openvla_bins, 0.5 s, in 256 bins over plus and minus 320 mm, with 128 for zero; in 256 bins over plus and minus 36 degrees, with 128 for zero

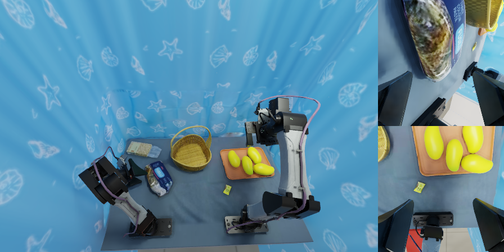R 312 80 697, -2 24 97, 100 -3 3, 87. L -259 279 837, 72 2 70, 52 -68 -51, 85. Camera 893, 1 -66 -75

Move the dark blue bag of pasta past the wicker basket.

128 128 128 128 128 128 255 129 132 131 119 136 121 250
